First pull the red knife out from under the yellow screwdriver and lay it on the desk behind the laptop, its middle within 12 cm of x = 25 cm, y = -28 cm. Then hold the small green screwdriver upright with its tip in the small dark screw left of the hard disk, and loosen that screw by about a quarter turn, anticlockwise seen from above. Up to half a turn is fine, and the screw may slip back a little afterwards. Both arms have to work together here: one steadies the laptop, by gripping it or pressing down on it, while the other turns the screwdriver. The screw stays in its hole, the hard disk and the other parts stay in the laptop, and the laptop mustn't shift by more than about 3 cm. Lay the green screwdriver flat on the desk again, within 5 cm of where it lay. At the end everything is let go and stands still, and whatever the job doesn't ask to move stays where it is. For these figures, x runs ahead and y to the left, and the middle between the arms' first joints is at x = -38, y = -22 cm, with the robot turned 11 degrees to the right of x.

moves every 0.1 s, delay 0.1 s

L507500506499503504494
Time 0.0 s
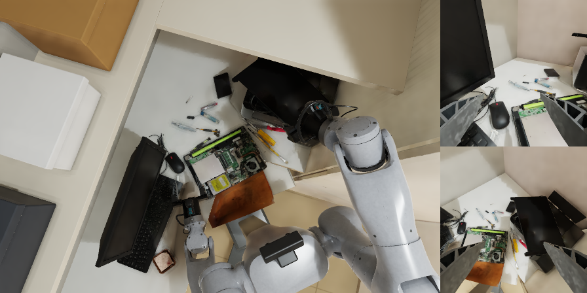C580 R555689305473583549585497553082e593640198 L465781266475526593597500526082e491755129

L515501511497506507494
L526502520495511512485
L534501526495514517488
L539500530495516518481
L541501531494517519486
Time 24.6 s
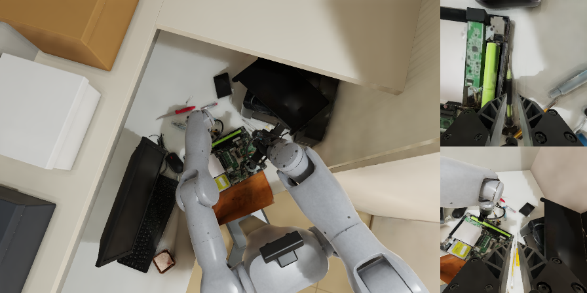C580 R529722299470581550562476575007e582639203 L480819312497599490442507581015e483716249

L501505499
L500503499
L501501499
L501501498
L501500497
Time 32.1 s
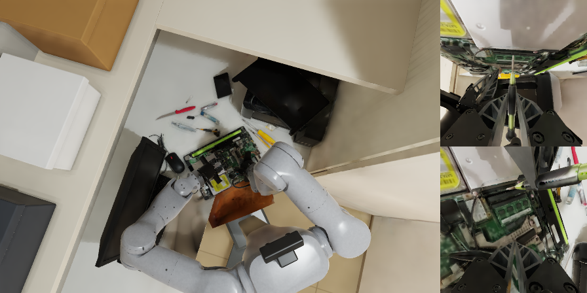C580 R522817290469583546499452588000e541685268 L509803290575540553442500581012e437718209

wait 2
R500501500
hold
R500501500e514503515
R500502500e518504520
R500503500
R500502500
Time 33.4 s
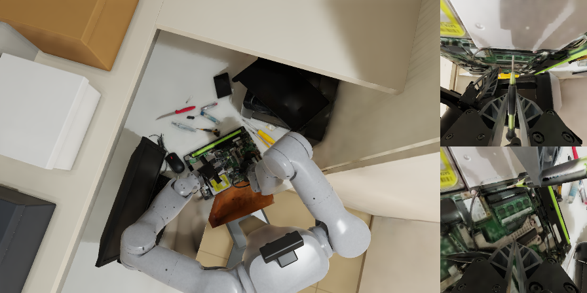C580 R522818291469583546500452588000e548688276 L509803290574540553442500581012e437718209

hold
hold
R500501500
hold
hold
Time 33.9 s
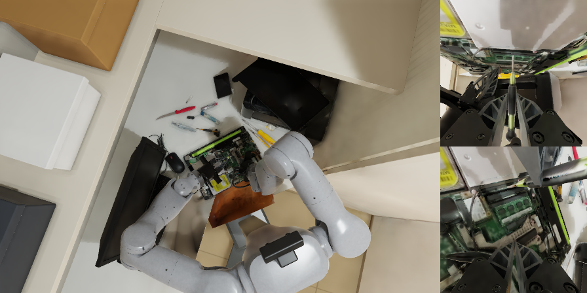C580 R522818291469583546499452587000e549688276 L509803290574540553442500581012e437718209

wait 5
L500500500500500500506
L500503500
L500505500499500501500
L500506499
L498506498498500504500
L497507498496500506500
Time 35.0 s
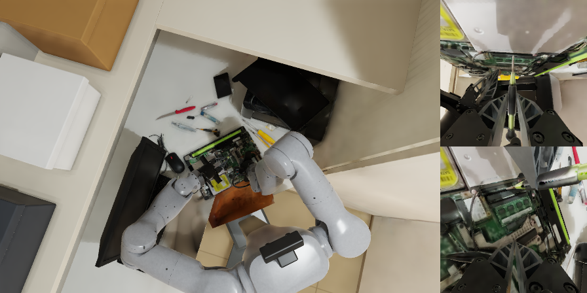C580 R522818291469583546499452587000e549688276 L509805290574542553442500581012e438718210

L497505497493501509500
L496504496492500512500
L496502497492500513500
L495504496491501513500
L494504495490501513500
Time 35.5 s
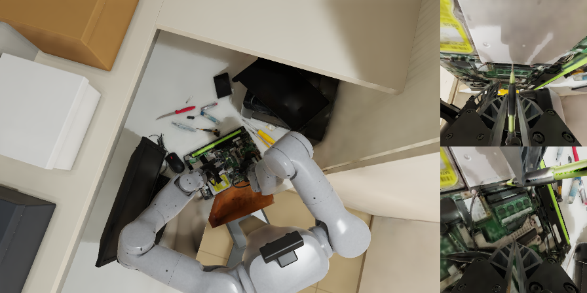C580 R522818291469583546499452587000e549688276 L507807289564562546442500581013e438711212

L493504494490500514500
L492505493490500514500
L492505492490500514500e505488508
L491505491489500514500e506489509
L491505491489500514500
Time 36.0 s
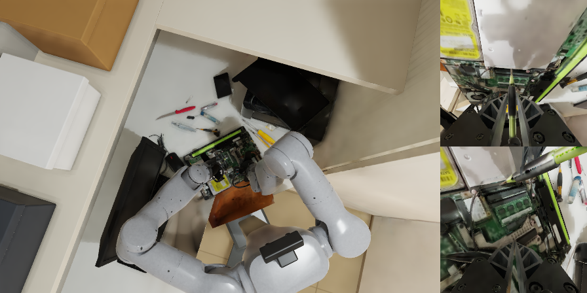C580 R522818291469583546499452587000e549688276 L504807288545583533442500581013e441703217

L494504493493500509500
L496502494497500504500
L497502495
L498503496
L498503496
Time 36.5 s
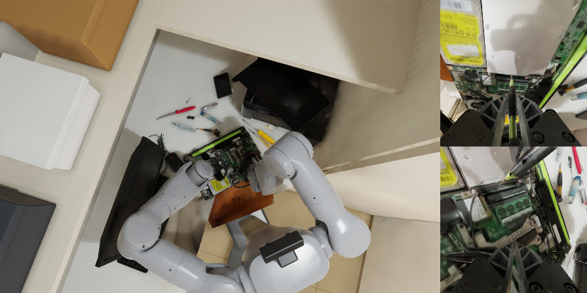C580 R522818291469583546499452587000e549688276 L503807287538588528442499581012e442700219

L498503496
L498503496
L498503496
L500500500500500500500
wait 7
L500495500500500500490
L500490500
L501487501
L501486502
L501490502
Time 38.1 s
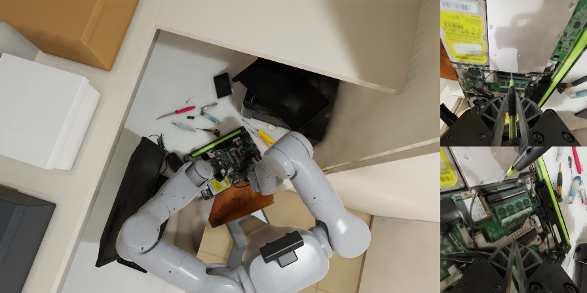C580 R522818291469583546499452587000e549688276 L503805286538588528442500581012e442698219

L501495502
L501498501
L501498501
L501498501
hold
hold
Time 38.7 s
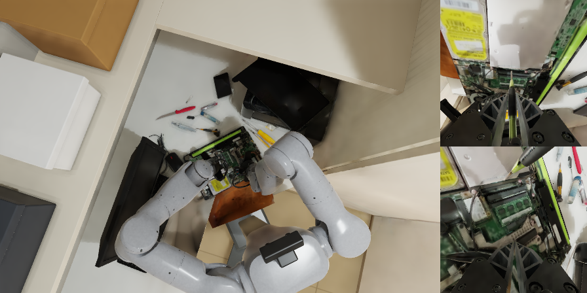C580 R522818291469583546499452587000e549688276 L503803286538588528442499581012e442697218

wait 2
L497500497500505500490
L495500493500509500490
L488501489500515501490
L485501485500521501490
L481501484500523501490
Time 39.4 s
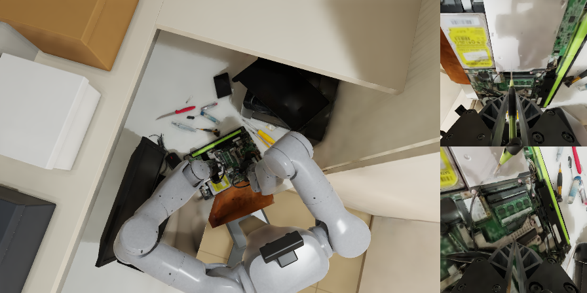C580 R522818291469583546499452587000e549688276 L502802282544588520459500591012e442695217

L481501483500525501490
L482501483500525501490
L483501483500524501490
L483501482500525501490
L483501482500525501490
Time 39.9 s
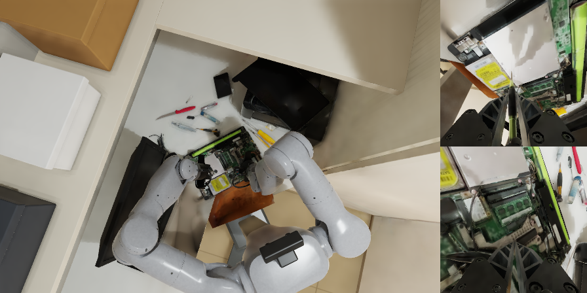C580 R522818291469583546499452587000e549688276 L494802272548588498505500600012e443693218

L483501483500525501490e501503503
L483501482500525501490e501504503
L485501483500524500490
L485501483500524500490
L488502486500519500490
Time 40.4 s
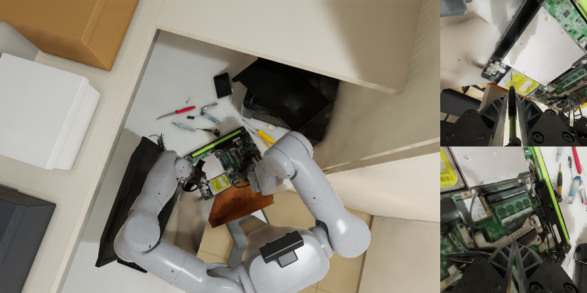C580 R522818291469583546499452587000e549688276 L485802262541588477550499586012e444693220

L491502489499515501490
L495506493499508501490
L498509498
L499507498
L500503499
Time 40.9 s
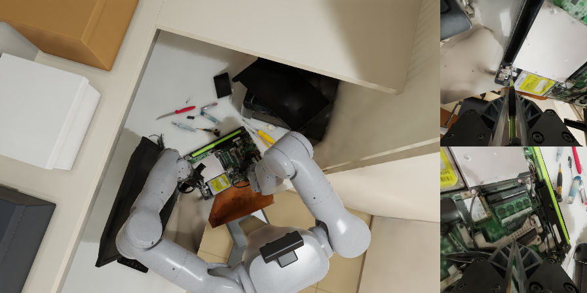C580 R522818291469583546499452587000e549688276 L482804258536588470564500576012e445694221

hold
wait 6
L500502498
L501504497
L501503497
L500501498
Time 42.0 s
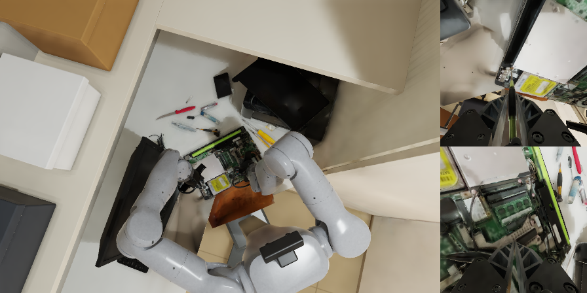C580 R522818291469583546499452587000e549688276 L482805258536588469565500576012e445695222

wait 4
L500501500
L500502500
L500503500
L500503500
L500502501
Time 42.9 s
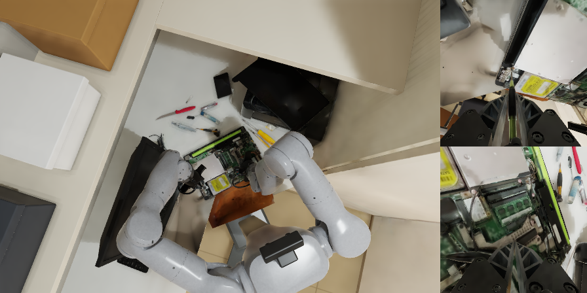C580 R522818291469583546499452587000e549688276 L482806257536588469565500576012e445695222

L500502501
hold
L500502500
L500502500
L501503500
L501503500
L500503500
L500503500
L500503500
L500503499
L499503499
L499502499
L499502499
L499502499
L499502499
L499503499
L499503499
L499502499
L499502499
L499501499
L499499499
L499499500
L498499500
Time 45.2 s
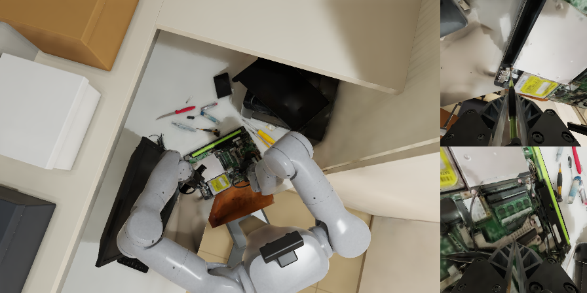C580 R522818291469583546499452587000e549688276 L483806257536588470565500576012e445696222

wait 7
L500500501
L501500502
hold
L502501501
L501501500
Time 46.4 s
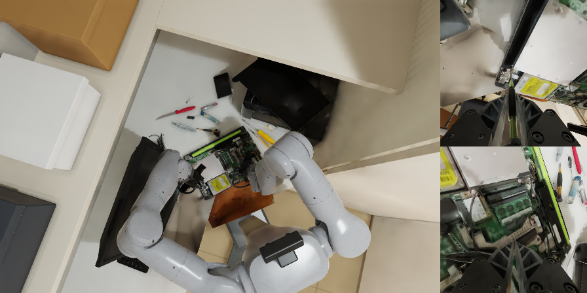C580 R522818291469583546499452587000e549688276 L482806258536588469565500576012e445696222

L501501500
L502502500
L502502500
L502501500
hold
L502501499
L502501499
L502501499
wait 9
L500500500
L500501500
L499501501
L499501501
hold
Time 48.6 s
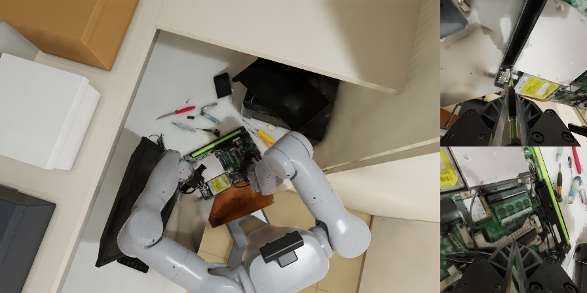C580 R522818291469583546499451587000e549688276 L483807257536588469565500576012e445696222

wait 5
L499501500500498500490
L498501499500496500490
L498501500501493500490
L498501500500491500490
L498500500500490500490
L498501499500491501490
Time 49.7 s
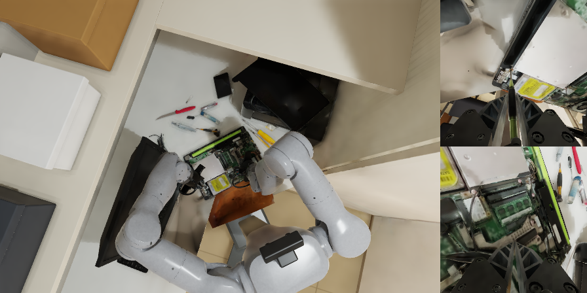C580 R522818291469583546499451587000e549688276 L483807258539588473557500582012e443696220

L498501499500491501490
L498500499500491500490
L497500499499491500490
L497501499499491500490
L497501499500491501490
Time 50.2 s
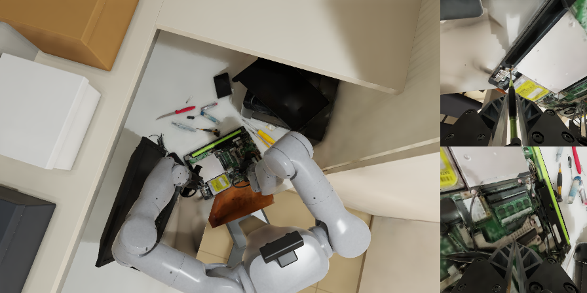C580 R522818291469583546499451587000e549688276 L483807258543588480543500590012e441696216

L497501499500491501490
L497501499500491500490
L497501499499491500490
L497501499499491501490
L497501499500491501490
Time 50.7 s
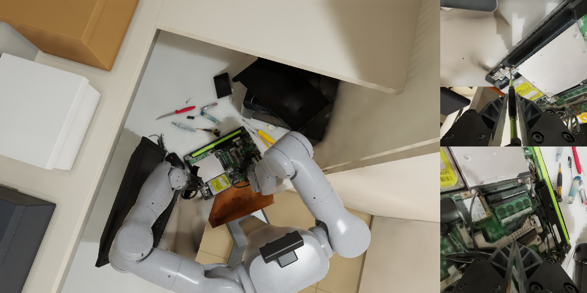C580 R522818291469583546499451587000e549688276 L483807259546588487528500596012e439695212

L497501499500491500490
L497501499499491500490
L498501500499492501490
L498501500500494501490e496503491
L497500500500497500490e496503493
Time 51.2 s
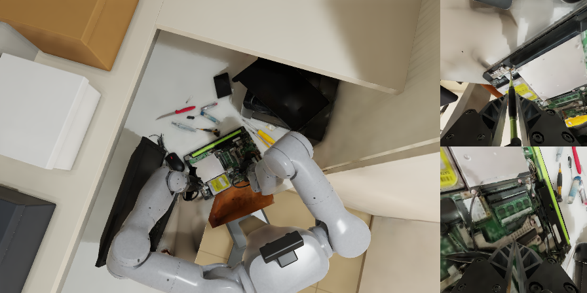C580 R522818291469583546499451587000e549688276 L483807259547588494513500599012e437695209

L497500500
L498501500
L498501500
L498501500
L498500500
L498500500
L498501500
L498501500
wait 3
L498500499500497501490
L498500498500495501490
L498500497500493500490
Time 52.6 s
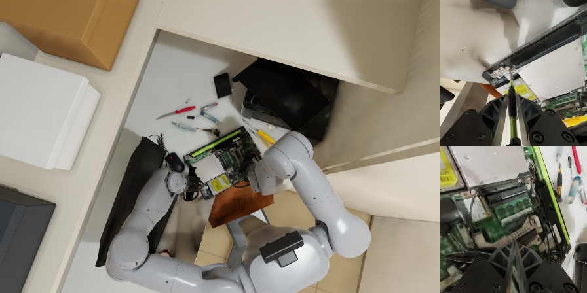C580 R522818291469583546499451587000e549688276 L483807259547588496509500600012e436696206

L498501497500491500490
L499501498499491500490
L499500498499491500490
L499501498500491501490
L499501498500491500490
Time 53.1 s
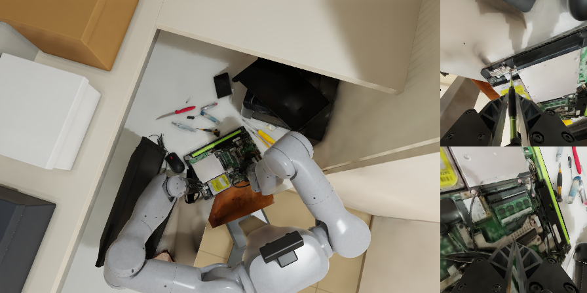C580 R522818291469583546499451587000e549688276 L483807259547588505491499600012e435696201

L499500498499491500490
L499500498499491500490
L500501498500491500490
L500501498500491500490
L500501498499491500490
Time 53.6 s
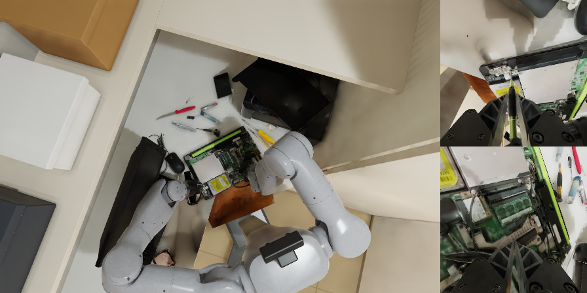C580 R522818291469583546499451587000e549688276 L482807259546588512476499597012e433697196

L500501498499491500490
L500500498500491500490
L500500498500491500490
L500501499499491500490
L500501499499491500490
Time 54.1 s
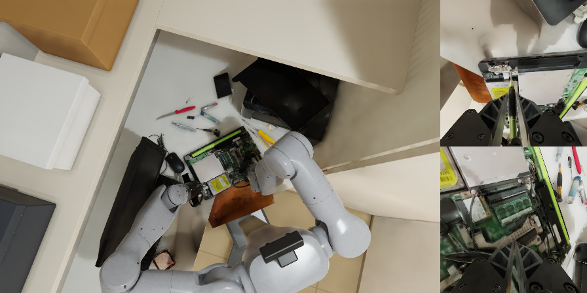C580 R522818291469583546499451587000e549688276 L482807260543588519460499592012e432698192

L500500499500492500490e498506490
L499500499500494500490
L499501500499497500490
hold
hold
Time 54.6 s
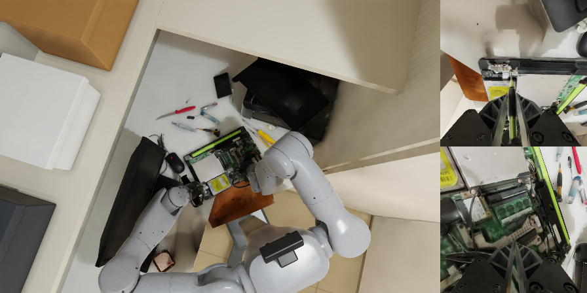C580 R522818291469583546499451587000e549688276 L482807260541588523451500587012e432699188

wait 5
L500500499500498500490
L501500498500495500490
L501500498500492500490
L501500498500491500490
L501500498500491500490
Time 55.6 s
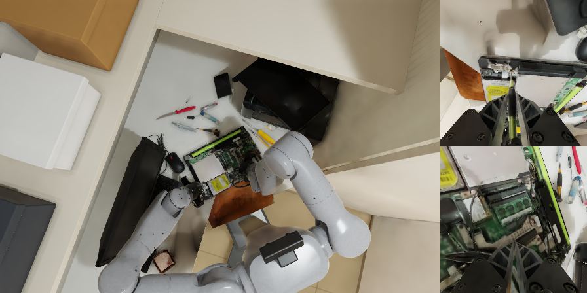C580 R522818291469583546499451587000e549688276 L482807260539588527444499583012e431700187

L501500498499491500490
L501500499499491500490
L501500499500491499490
L501500499500491499490
L501500499500491500490
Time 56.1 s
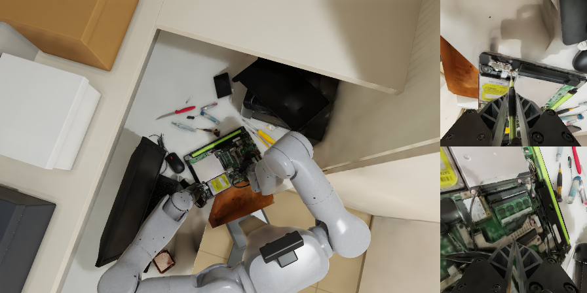C580 R522818291469583546499451587000e549688276 L482807260534588533431500572012e431702183

L501499499500491500490
L501499499500491500490
L501499499500491500490
L502499499500491499490
L502499499500491499490
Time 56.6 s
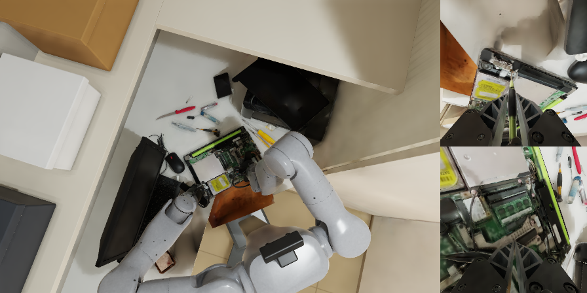C580 R522818291469583546499451587000e549688276 L481807260527588538419499559012e431704180

L502499499500491500490
L501499499499491500490
L501499499499491499490
L501500500500493499490
L501500500500494500490
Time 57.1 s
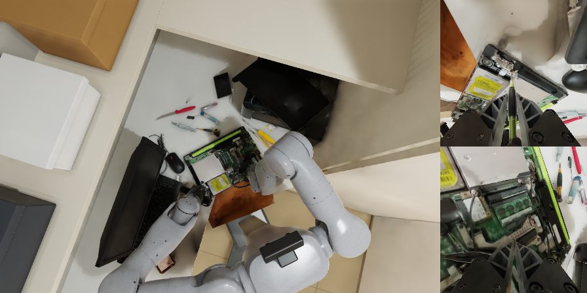C580 R522818291469583546499451587000e549688276 L481807260521588542411500545012e431705179

L500500500500497500490
Le500504496
Le500504496
hold
hold
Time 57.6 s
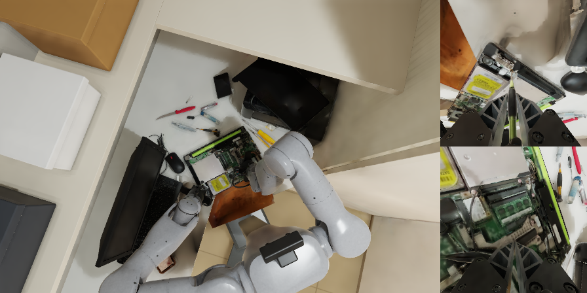C580 R522818291469583546499451587000e549688276 L481807260520588543409500542012e431707179

hold
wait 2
L501500499500498500490
L501500499500495500490
L502500499500493500490
L502500499500492500490
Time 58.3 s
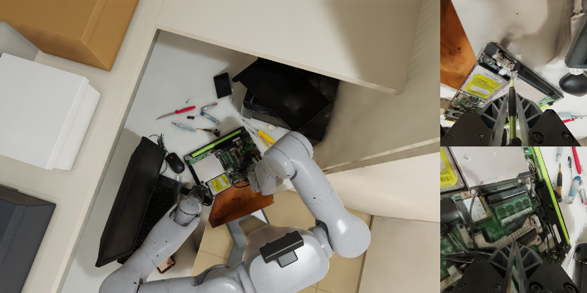C580 R522818291469583546499451587000e549688276 L481807260517588544407500537012e431707179

L502500500500493500490
L501500500500493499490
L501500500500492499490
L501500500500492500490
L502500500500492500490
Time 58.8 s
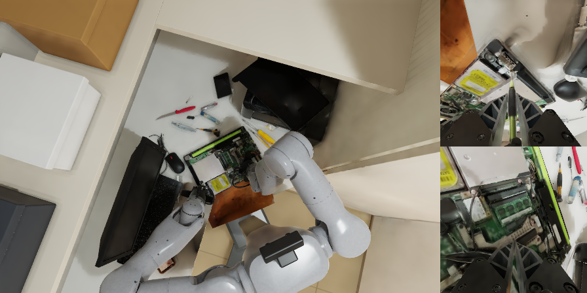C580 R522818291469583546499451587000e549688276 L481807260510588546402500522012e431708180

L502499500500492500490
L502499499500492500490
L502500500500492500490
L502500500500493500490
L501500500500493500490
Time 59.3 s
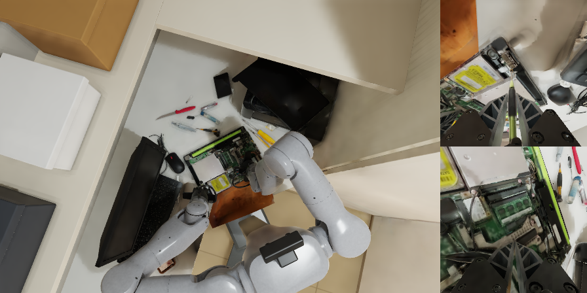C580 R522818291469583546499451587000e549688276 L480806260503588547400500508012e431709183

L500500500500493500490
L500500500500495500490
hold
L500500500
hold
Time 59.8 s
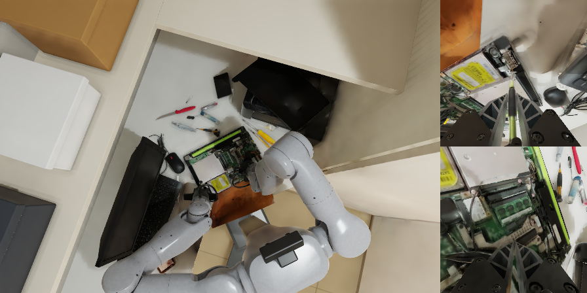C580 R522818291469583546499451587000e549688276 L480806260499588547400500500012e431710185

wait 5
L501500500500498500490
L501500500500496500490
L502500500500494500490
L502500500500492499490
L502500500500492499490
L502500499500492500490
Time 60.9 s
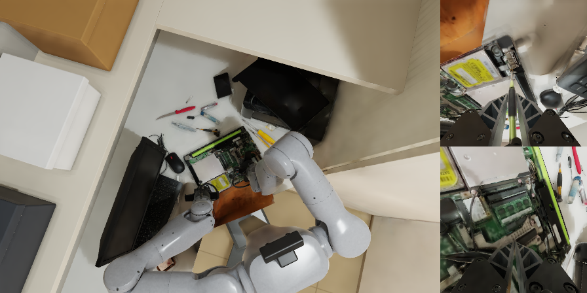C580 R522818291469583546499451587000e549688276 L480806260495588547401500489012e431711188

L502500499500493500490
L502500500500493500490
L502500500500492499490
L502500500500492499490
L501500500499492500490
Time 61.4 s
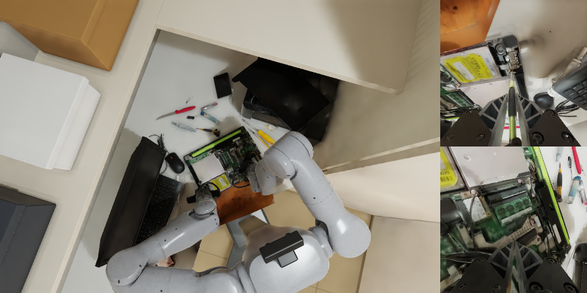C580 R522818291469583546499451587000e549688276 L480806260488588546403500474012e432713192

L501500500499493500490
L501500500500494500490
L500500499500495500490
Le500505498
hold
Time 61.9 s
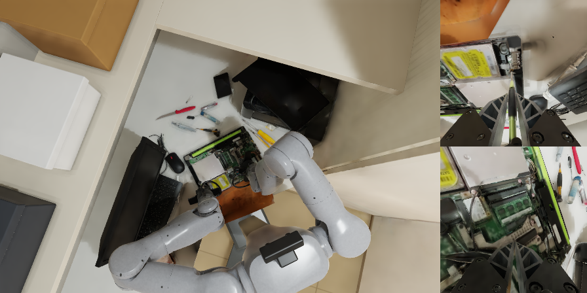C580 R522818291469583546499451587000e549688276 L480806260483588544407499464012e432715195

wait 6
L499500500
hold
L498500501
L497500501
L497500501
L496500502
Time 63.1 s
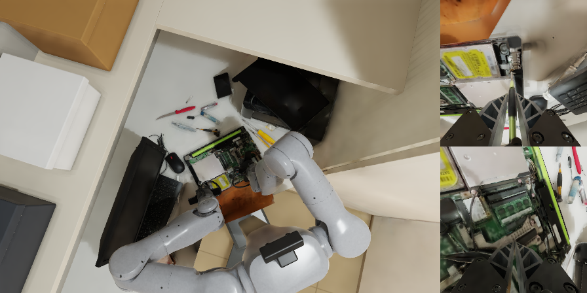C580 R522818291469583546499451587000e549688276 L480806260483588544407500464012e432716194

L496500502
L495500502
L495500503
L494500503
L495500502
